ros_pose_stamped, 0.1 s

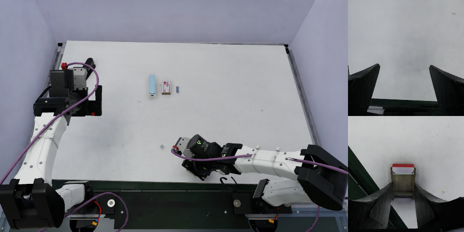R 124 -86 18, 23 42 -88, 87 -49 0, 39. L 294 315 175, 64 1 -77, 1 -100 0, 94. Camera -175 12 948, 49 -1 -87, 0 -100 1
right_pose: {position: {x: 0.1244, y: -0.0856, z: 0.0185}, orientation: {x: -0.837, y: -0.489, z: -0.211, w: 0.125}}
right_gripper: {position: 0.0389}
left_pose: {position: {x: 0.2942, y: 0.3154, z: 0.1751}, orientation: {x: -0.940, y: -0.006, z: -0.340, w: 0.005}}
left_gripper: {position: 0.0941}

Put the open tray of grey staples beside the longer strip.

right_pose: {position: {x: 0.1323, y: -0.0769, z: 0.0510}, orientation: {x: -0.823, y: -0.477, z: -0.264, w: 0.158}}
right_gripper: {position: 0.0328}
left_pose: {position: {x: 0.2944, y: 0.3155, z: 0.1748}, orientation: {x: -0.940, y: -0.006, z: -0.340, w: 0.005}}
